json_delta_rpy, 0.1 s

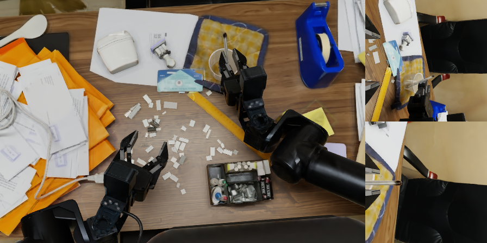R 496 -96 93, 94 17 -30, 17 -98 0, 22. L 287 103 158, 83 -39 -41, -43 -90 0, 59. Camera 167 39 911, 21 -1 -98, -6 -100 0

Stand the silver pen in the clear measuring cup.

{"right": {"position": {"x": -10.3, "y": -1.9, "z": 11.1}, "grip": 0.22}}
